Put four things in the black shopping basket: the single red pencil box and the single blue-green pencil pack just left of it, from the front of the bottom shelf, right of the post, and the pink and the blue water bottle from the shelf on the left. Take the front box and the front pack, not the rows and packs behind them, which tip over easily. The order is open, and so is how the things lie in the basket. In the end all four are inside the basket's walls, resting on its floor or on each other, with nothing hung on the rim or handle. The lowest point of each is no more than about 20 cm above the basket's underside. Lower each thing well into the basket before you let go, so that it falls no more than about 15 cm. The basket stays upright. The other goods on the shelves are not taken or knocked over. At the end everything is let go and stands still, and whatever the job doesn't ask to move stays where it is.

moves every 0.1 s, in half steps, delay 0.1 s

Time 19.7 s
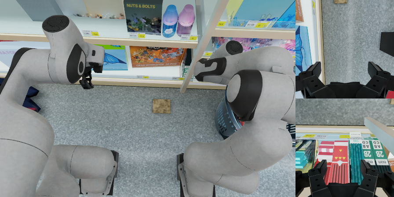C569 R586739381501596527400500504061e574602286 L440682338502600503497503400085e434600217

R488526507507496505500
R492522503505498503500
R495514504502498503500
R492510503502498503500
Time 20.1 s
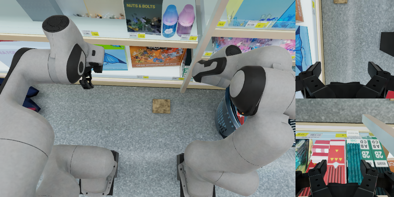C569 R584744383497595531400497502061e577604289 L440682338502600503497503400085e434600217

R494514505504498505500
R497514505
R494514505504496502500
R494506502
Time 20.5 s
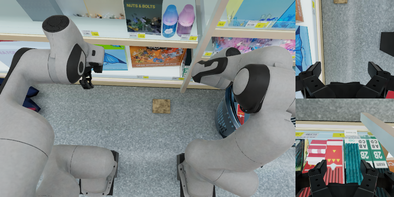C569 R583746384495594533400494501061e580606291 L440682338502600503497503400085e434600217

hold
hold
hold
hold
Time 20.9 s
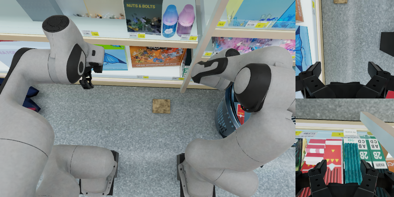C569 R583747384494594534400494499061e582608292 L440682338502600503497503400085e434600217

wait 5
R497510505504498505500
R490520510509496508500
R487524513512496508500
R485522510511496504500
R484512512506498501500
